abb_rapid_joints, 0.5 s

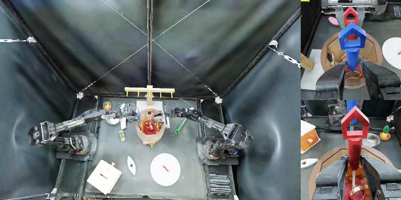R joints -37 -7 33 95 41 -111, 145 -28 265, -11 95 -29, 99 12 1, 17. L joints 25 -20 25 -28 29 34, 135 60 307, 12 -84 -54, -99 -13 -2, 17. Camera -204 -17 1252, 44 0 -90, 3 -100 1
T_ROB_R: MoveAbsJ [-36.5,-7.3,33.1,95.3,40.6,-111.1], vmax, fine, tool0;
T_ROB_R: g_MoveTo 17.4;
T_ROB_L: MoveAbsJ [25.0,-19.6,25.3,-27.8,29.3,34.4], vmax, fine, tool0;
T_ROB_L: g_MoveTo 17.3;

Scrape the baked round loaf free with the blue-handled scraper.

T_ROB_R: MoveAbsJ [-37.4,-5.6,37.8,109.8,45.1,-125.3], vmax, fine, tool0;
T_ROB_R: g_MoveTo 0.0;
T_ROB_L: g_MoveTo 0.0;
